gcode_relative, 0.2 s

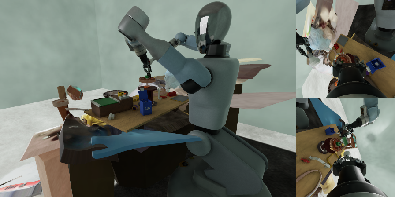R 555 -178 970, 35 77 -53, 41 38 83, 22. L 450 -14 872, 6 -57 -82, -53 68 -51, 70. Camera -327 901 1052, 63 -72 -29, -75 -66 -1

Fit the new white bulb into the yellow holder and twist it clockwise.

T1 G91 G1 X-5.1 Y-11.5 Z4.8 A4.8 B-0.2 C-1.9 S0.0
T2 G91 G1 X14.1 Y-13.2 Z22.3 A-4.2 B-0.1 C1.3 S70.2
